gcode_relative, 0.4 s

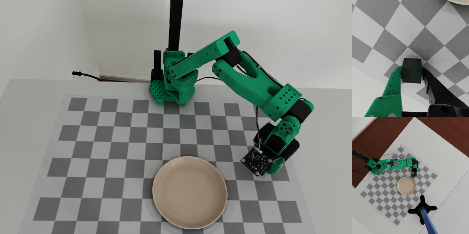R 177 190 25, -1 0 -100, -75 -66 1, 24. Camera 415 -10 469, -61 4 -79, -3 100 7

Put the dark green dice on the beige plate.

G91 G1 X12.2 Y-41.2 Z17.3 A0.5 B-0.4 C-8.8 S0.0
